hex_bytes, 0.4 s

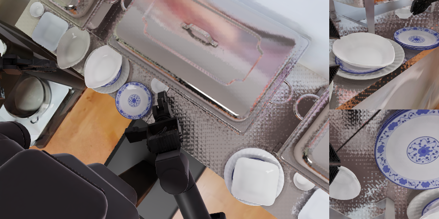R -155 790 106, -16 76 63, -20 -65 73, 4. L -573 732 214, 84 54 6, -54 84 -7, 37. Camera 862, -18 98 6, 98 18 0

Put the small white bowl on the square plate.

73C64F6947F9803801FFF800800800800800800A61
